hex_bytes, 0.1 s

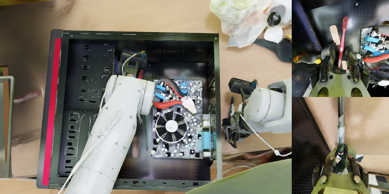R 238 1057 189, -20 98 -2, 97 19 -16, 15. L -37 1047 291, -1 96 27, 98 6 -18, 29. Camera 1079, 0 96 26, 100 0 0

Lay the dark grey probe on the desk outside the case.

800800800800800800B9A800800800800800800FFF
